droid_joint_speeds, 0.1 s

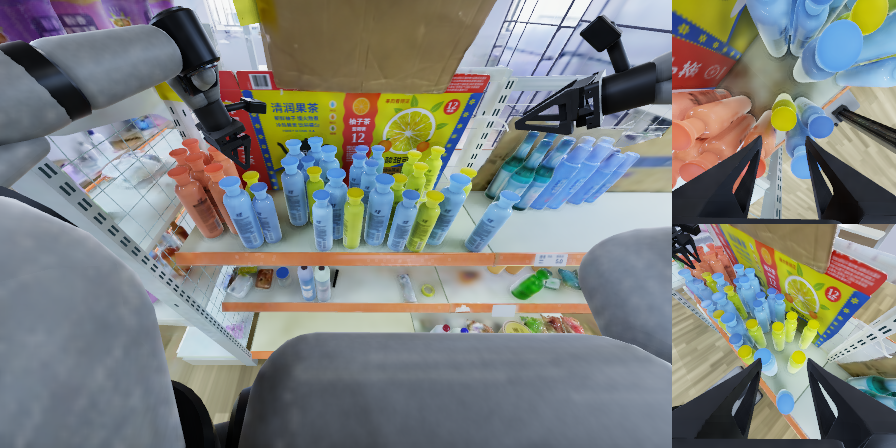R joints -6 66 49 -130 45 70 -69, 492 -300 339, 57 58 -58, 72 -70 1, 54. L joints -71 58 -48 -98 13 73 -74, 530 291 228, 12 -13 -98, -70 -72 1, 52. Torso joints 704. Base. Camera 66 60 494, 69 0 -72, 1 -100 0

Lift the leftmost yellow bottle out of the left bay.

[0.00, 0.00, 0.00, 0.00, 0.00, 0.00, 0.00, 0.38, 0.02, -0.01, 0.00, 0.00, 0.00, 0.00, 0.00, 0.42, 0.000, 0.000, 0.000, 0.00]
